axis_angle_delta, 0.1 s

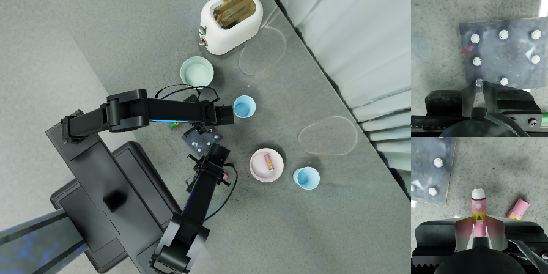R 287 -101 37, 1 0 -100, 30 -95 0, 18. L 372 43 19, -1 1 -100, -100 1 1, 10. Camera 304 -56 1131, 4 5 -100, 82 -58 0

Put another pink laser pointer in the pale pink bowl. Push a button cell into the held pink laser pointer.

right position: 0.8 -0.4 2.5; rotation: 0.30 0.01 -0.95 20.4; gripper: 0.0
left position: -0.1 -0.1 0.7; gripper: 0.0
